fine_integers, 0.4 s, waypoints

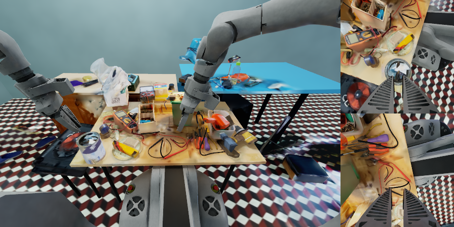R 242 -28 179, 7 25 -97, -97 25 -1, 30. L 212 424 198, 9 -24 -97, -94 -34 -1, 21. Base. Camera -238 24 596, 81 -1 -58, -1 -100 1
24166,-2777,17921,-17942,23102,2274,2998,21158,42358,19762,24368,-17145,3267,2137,0,0,0

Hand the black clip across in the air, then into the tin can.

done
